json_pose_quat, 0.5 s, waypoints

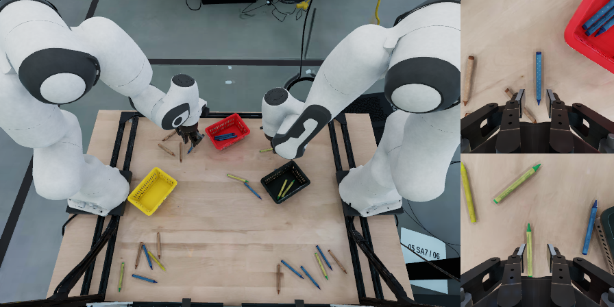R 186 -163 51, 1 -12 -99, -98 -20 2, 27. L 209 179 48, -12 7 -99, -49 -87 -1, 29. Camera -312 4 1016, 44 1 -90, 1 -100 -1
{"right": {"position": [0.186, -0.163, 0.051], "rotation": [0.045, 0.772, -0.633, 0.042], "gripper": 0.027}, "left": {"position": [0.209, 0.179, 0.048], "rotation": [0.021, -0.965, 0.254, 0.068], "gripper": 0.029}}

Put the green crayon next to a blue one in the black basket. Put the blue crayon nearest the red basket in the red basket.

{"right": {"position": [0.196, -0.155, 0.028], "rotation": [0.039, 0.775, -0.630, 0.047]}, "left": {"position": [0.220, 0.167, 0.028], "rotation": [0.012, -0.968, 0.244, 0.058]}}
